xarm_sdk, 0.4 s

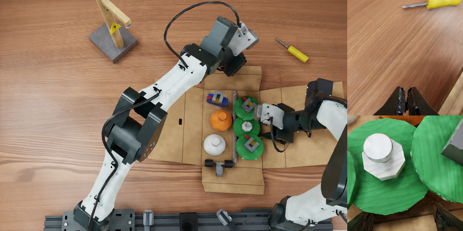R 272 -225 18, 12 59 -80, 98 -18 1, 57. L 477 -162 83, 38 -60 -71, -84 -55 1, 0. Camera 20 2 890, 32 4 -95, -1 -100 -5
right.set_servo_cartesian([271.9, -225.3, 17.8, 179.0, -37.3, 80.1])
right.set_gripper_position(516)
left.set_servo_cartesian([476.8, -162.1, 83.4, 179.0, -45.0, -56.0])
left.set_gripper_position(0)

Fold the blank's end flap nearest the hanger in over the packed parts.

right.set_servo_cartesian([270.0, -233.8, 11.0, 180.3, -34.5, 78.9])
right.set_gripper_position(515)
left.set_servo_cartesian([441.2, -150.2, 65.5, 180.2, -44.7, -48.9])
